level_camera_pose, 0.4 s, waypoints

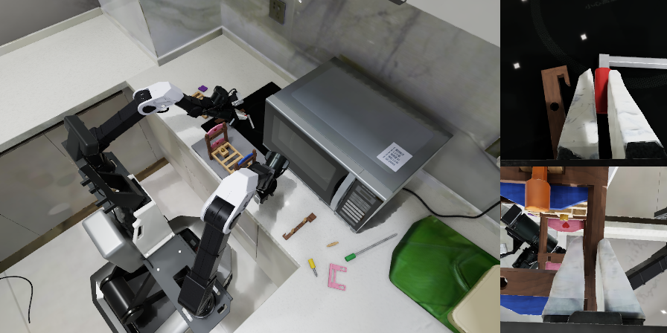R -45 881 519, -52 62 59, -75 1 -67, 14. L -30 976 863, 78 57 28, 32 3 -95, 12. Camera 989, 0 85 53, 100 0 0
R489720380448562559425501433014 L492744466578557528532503405012

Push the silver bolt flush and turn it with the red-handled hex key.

R489720380448562559425501433000 L480735458568569524536497407000
